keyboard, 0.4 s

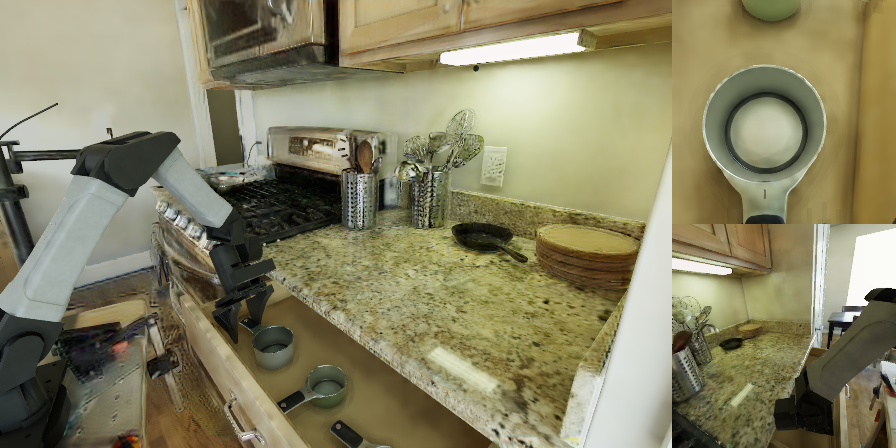R -215 468 608, 40 82 -42, -65 -7 -76, 55. Camera 361, -1 33 94, 100 3 0

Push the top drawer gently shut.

> r1 x1
